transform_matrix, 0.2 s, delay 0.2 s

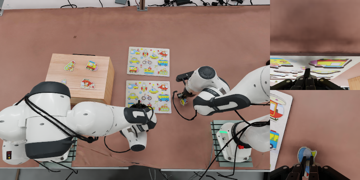R 225 -256 49, -2 1 -100, 28 -96 -1, 12. L 202 32 20, 78 -2 -62, 2 100 -1, 0. Camera -52 39 1041, 31 2 -95, 0 -100 -2
right matrix: 0.961 0.275 -0.023 0.225 0.275 -0.961 0.008 -0.256 -0.020 -0.014 -1.000 0.049; gripper: 0.012
left matrix: -0.623 0.018 0.782 0.202 0.000 1.000 -0.023 0.032 -0.782 -0.015 -0.623 0.020; gripper: 0.000

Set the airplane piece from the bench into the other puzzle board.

right matrix: 0.871 0.491 -0.003 0.245 0.491 -0.871 0.003 -0.199 -0.001 -0.004 -1.000 0.078; gripper: 0.000
left matrix: -0.651 0.016 0.759 0.199 0.012 1.000 -0.011 0.032 -0.759 0.002 -0.651 -0.008
